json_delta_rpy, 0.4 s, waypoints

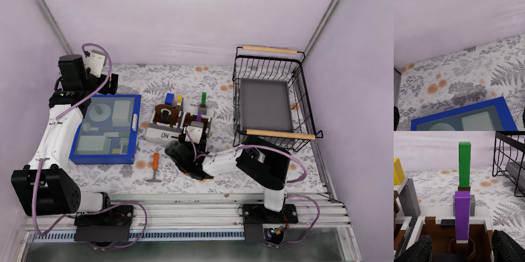R 307 -27 139, 97 -19 -17, -20 -98 0, 44. L 427 306 307, 88 -7 -47, -18 -97 -19, 94. Camera -165 8 937, 50 -4 -87, -2 -100 4

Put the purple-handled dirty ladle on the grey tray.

{"right": {"position": {"x": 37.2, "y": -18.7, "z": -13.2}, "rotation": {"roll": -0.9, "pitch": 1.0, "yaw": -13.9}}}
